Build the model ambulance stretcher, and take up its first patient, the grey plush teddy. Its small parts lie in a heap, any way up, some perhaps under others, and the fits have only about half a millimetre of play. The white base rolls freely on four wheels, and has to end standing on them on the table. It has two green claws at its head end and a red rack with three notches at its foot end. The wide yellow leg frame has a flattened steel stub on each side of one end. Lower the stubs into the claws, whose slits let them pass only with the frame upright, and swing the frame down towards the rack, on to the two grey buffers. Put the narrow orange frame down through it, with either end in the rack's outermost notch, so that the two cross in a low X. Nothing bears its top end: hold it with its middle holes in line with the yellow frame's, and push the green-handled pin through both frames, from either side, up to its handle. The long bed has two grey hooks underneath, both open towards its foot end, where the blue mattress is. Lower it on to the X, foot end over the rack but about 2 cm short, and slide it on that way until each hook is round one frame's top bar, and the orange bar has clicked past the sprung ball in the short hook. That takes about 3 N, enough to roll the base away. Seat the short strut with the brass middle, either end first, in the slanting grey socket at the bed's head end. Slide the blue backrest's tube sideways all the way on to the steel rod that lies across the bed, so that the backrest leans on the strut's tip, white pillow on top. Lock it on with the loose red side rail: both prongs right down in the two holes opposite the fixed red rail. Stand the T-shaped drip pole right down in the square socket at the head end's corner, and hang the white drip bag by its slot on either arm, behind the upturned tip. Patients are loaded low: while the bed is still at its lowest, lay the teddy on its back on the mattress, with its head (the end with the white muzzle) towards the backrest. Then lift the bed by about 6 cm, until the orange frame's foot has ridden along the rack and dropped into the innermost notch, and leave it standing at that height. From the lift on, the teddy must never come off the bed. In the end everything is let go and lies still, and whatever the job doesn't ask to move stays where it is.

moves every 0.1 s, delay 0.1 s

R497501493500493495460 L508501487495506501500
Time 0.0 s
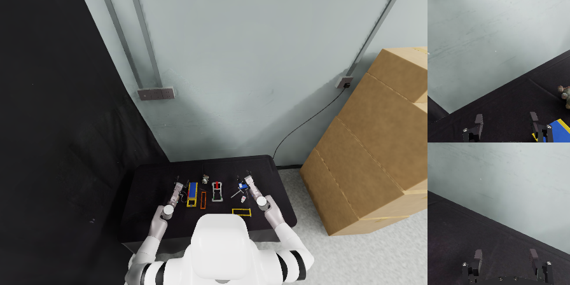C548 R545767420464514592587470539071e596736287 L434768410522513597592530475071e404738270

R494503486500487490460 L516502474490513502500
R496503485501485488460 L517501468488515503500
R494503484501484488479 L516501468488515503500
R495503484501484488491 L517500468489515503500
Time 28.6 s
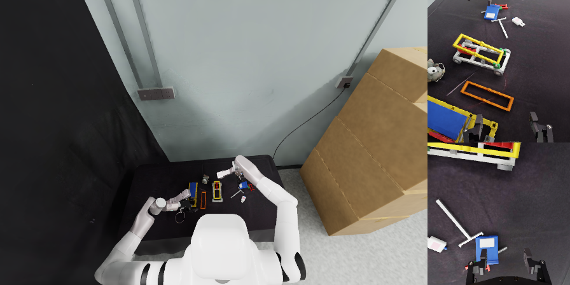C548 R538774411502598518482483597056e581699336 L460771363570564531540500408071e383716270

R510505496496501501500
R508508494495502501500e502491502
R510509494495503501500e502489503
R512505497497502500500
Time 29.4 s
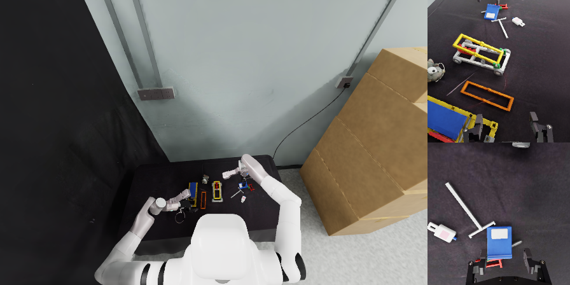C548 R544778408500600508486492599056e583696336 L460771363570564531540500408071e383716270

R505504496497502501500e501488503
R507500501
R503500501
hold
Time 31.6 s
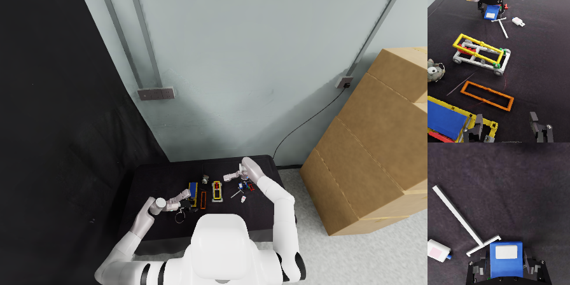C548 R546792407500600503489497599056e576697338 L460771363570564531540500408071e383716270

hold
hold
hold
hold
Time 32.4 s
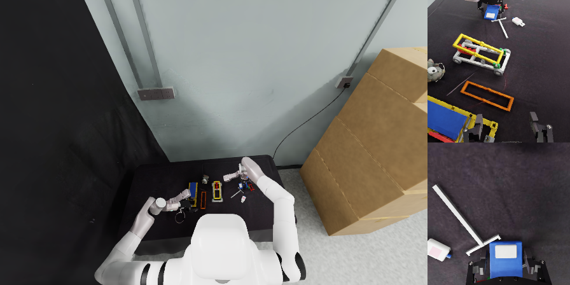C548 R546792407500600502489498599048e576697338 L460771363570564531540500408071e383716270

R500500501500500500486
R500500501500500500489
R501500500500500500489
R501500500500500500489
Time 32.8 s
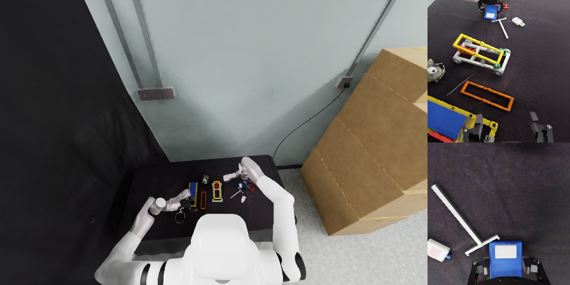C548 R545792407500600502488498599046e576696338 L460771363570564531540500408071e383716270

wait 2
R501493500
R501487500
R500478500
R500472500
R500481501
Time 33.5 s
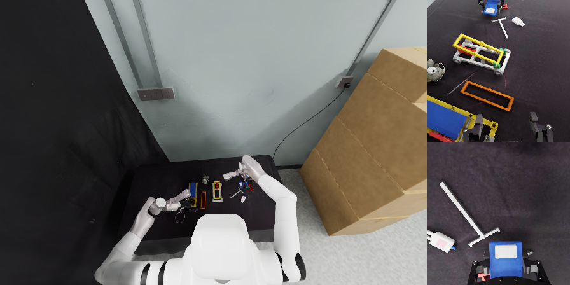C548 R546784407500600502489498599046e578694338 L460771363570564531540500408071e383716270

R499493500
R499500498
hold
hold
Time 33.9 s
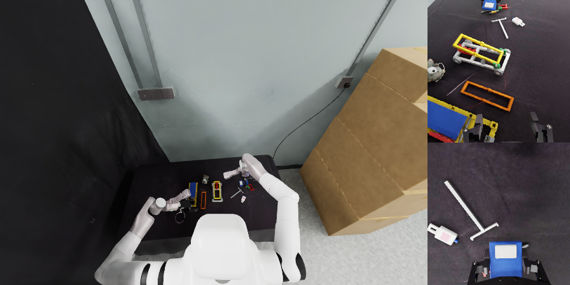C548 R546782408500600503488497599046e581692338 L460771363570564531540500408071e383716270

hold
R509502488498496504490
R517503476497491507490
R523505474497491507490
R520504473497491508490
R520504472497491508490
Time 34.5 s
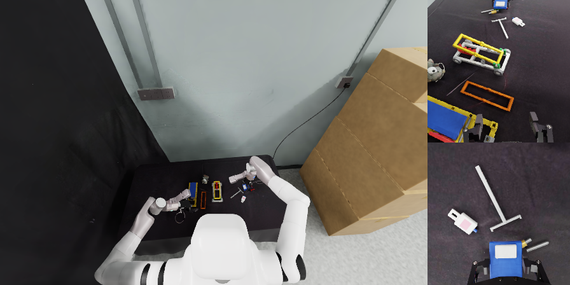C548 R552783399490600498477500597046e592691333 L460771363570564531540500408071e383716270

R521504474497492507490e527492484
R518504474497491507490e523491486
R520503477498491506490
R517504480498493505490
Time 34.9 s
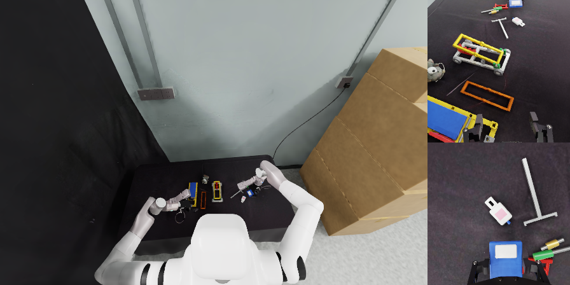C548 R560785386479597492463500593046e603689326 L460771363570564531540500408071e383716270

R513504484498495504490
R506502491499497503490
R504505494
R503508494499498502490e500497500
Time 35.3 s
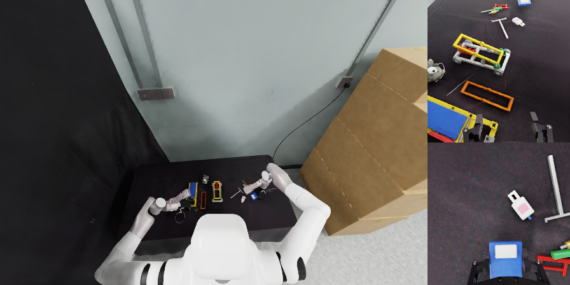C548 R564786382475596489459500591046e607689322 L460771363570564531540500408071e383716270

R504509493499497502490e499497501
R506507496
R503506497500499501490
R502507498
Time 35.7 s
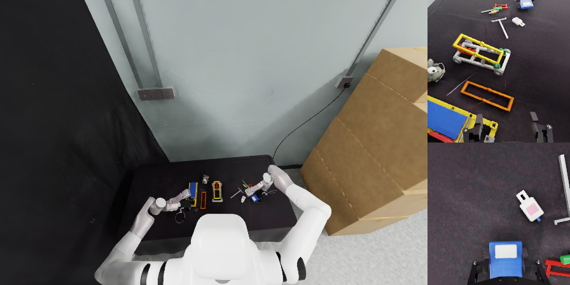C548 R565789380473596488456499590046e607689322 L460771363570564531540500408071e383716270

R501508499
R499508500
R499505500
R499503500
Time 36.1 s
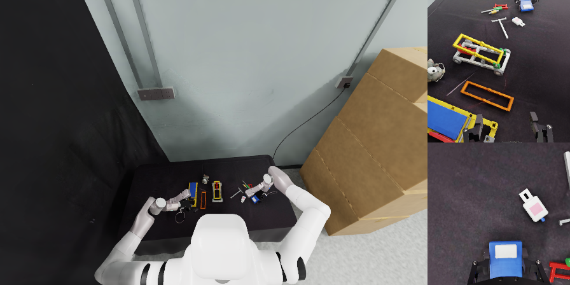C548 R565791379473595487456500590046e607689322 L460771363570564531540500408071e383716270

hold
hold
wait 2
R500501500500499500524
R500500500500500500524
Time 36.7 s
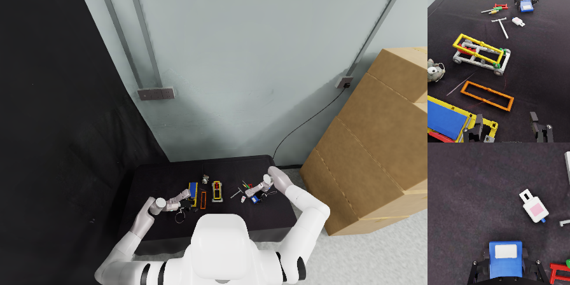C548 R565792380473595487456499590050e606690322 L460771363570564531540500408071e383716270

R500500500500500500517
hold
hold
hold
